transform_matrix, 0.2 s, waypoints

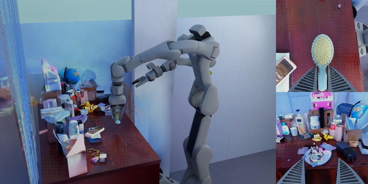R 367 -255 165, 91 1 -41, -1 -100 -5, 75. L 628 139 93, -1 -12 -99, -99 10 0, 22. Camera 1048 1688 853, -32 -88 -34, -94 34 0
right matrix: 0.406 -0.010 0.914 0.367 -0.054 -0.998 0.013 -0.255 0.912 -0.054 -0.406 0.165; gripper: 0.075
left matrix: -0.101 -0.995 -0.009 0.628 -0.988 0.101 -0.118 0.139 0.118 -0.003 -0.993 0.093; gripper: 0.022

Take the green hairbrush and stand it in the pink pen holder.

right matrix: 0.440 0.022 0.898 0.396 -0.119 -0.989 0.082 -0.237 0.890 -0.143 -0.433 0.175; gripper: 0.059
left matrix: -0.084 -0.996 0.003 0.628 -0.979 0.082 -0.185 0.123 0.184 -0.019 -0.983 0.098; gripper: 0.012
